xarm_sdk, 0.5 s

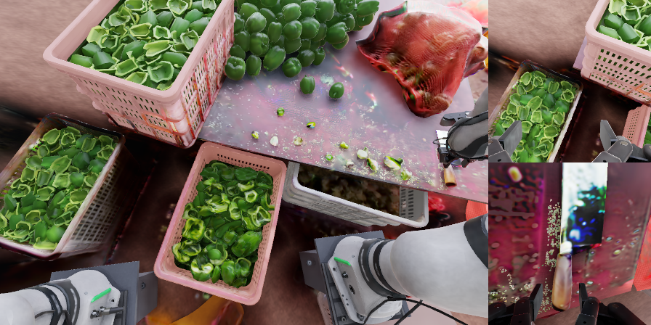R 261 -821 64, -28 -38 -88, -20 -88 44, 47. L 346 442 399, 48 1 -88, 1 -100 -1, 89. Camera 87 -8 702, 36 -10 -93, -12 -99 6
right.set_servo_cartesian([261.0, -820.7, 63.5, 153.6, 9.7, -17.6])
right.set_gripper_position(444)
left.set_servo_cartesian([346.0, 442.0, 399.3, -179.6, -28.7, 0.4])
left.set_gripper_position(850)

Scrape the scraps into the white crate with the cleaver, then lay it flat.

right.set_servo_cartesian([264.3, -819.9, 62.2, 154.0, 8.2, -17.1])
right.set_gripper_position(439)
